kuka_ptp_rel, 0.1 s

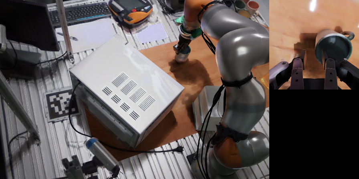R joints -8 44 1 -70 -1 64 -25, 641 -97 113, 0 0 -100, 31 -95 0, 35. Camera -66 575 1330, 40 -24 -88, -35 -93 9

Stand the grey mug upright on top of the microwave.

PTP_REL {A1 0.00, A2 0.39, A3 0.00, A4 -0.17, A5 0.00, A6 -0.58, A7 0.01}
GRIP(35.3)
